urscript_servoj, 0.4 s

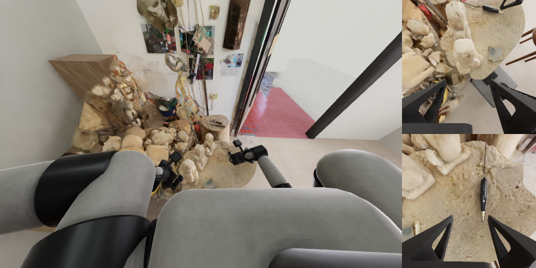R joints 13 24 -8 -116 3 66 -20, 470 -175 93, 39 24 -89, 36 -93 -9, 72. L joints 7 100 -36 -149 50 20 12, 317 183 210, 42 -35 -84, -66 -75 -1, 89. Torso joints 676. Base. Camera 63 60 754, 70 -1 -72, -1 -100 0
servoj([0.2289, 0.4220, -0.1355, -2.0232, 0.0591, 1.1432, -0.3470]) # right
rq_move(51) # right
servoj([0.1172, 1.7488, -0.6220, -2.6083, 0.8690, 0.3509, 0.2097]) # left
rq_move(4) # left
set_torso([0.676])
set_base([0.000, 0.000, 0.0000])

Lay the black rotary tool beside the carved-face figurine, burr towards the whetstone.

servoj([0.1701, 0.3647, -0.1121, -1.8979, 0.0591, 1.1180, -0.3497]) # right
rq_move(108) # right
rq_move(1) # left
set_base([0.000, 0.000, -0.0004])
